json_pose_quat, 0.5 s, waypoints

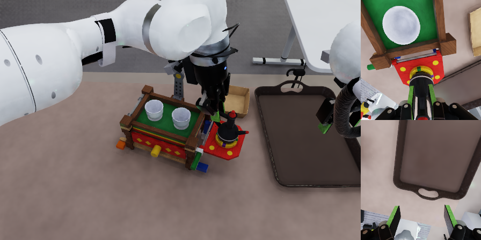R 425 -414 221, 0 0 -100, 27 -96 0, 78. L 475 -135 199, -13 -21 -97, 87 -50 -1, 26. Camera 12 -52 743, 63 2 -78, 3 -100 0
{"right": {"position": [0.425, -0.414, 0.221], "rotation": [0.000, -0.991, -0.137, 0.001], "gripper": 0.078}, "left": {"position": [0.475, -0.135, 0.199], "rotation": [0.060, 0.858, 0.498, -0.112], "gripper": 0.026}}

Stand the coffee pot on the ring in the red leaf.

{"right": {"position": [0.425, -0.415, 0.221], "rotation": [0.000, -0.991, -0.136, 0.001], "gripper": 0.077}, "left": {"position": [0.478, -0.127, 0.228], "gripper": 0.031}}
